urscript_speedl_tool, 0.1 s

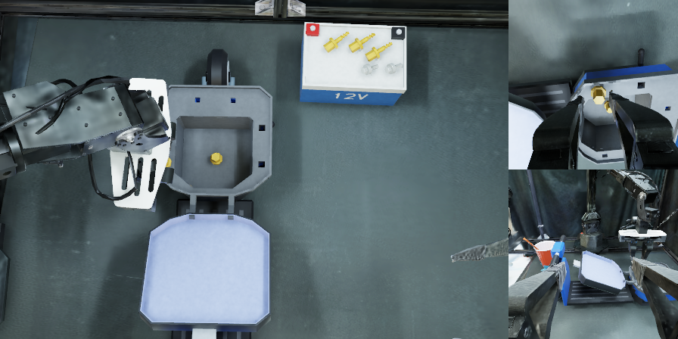R 188 576 -13, -100 -4 3, 3 -1 100, 69. L -123 774 158, 0 100 0, 8 0 100, 26. Camera 883, -1 98 19, 100 1 0

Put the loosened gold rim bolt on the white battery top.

speedl(in_tool([0.000, 0.000, 0.000, 0.00, 0.00, 0.00]), a=5) # right
rq_move(3) # right
speedl(in_tool([-0.005, -0.002, -0.001, -0.01, -0.01, 2.97]), a=5) # left
rq_move(158) # left
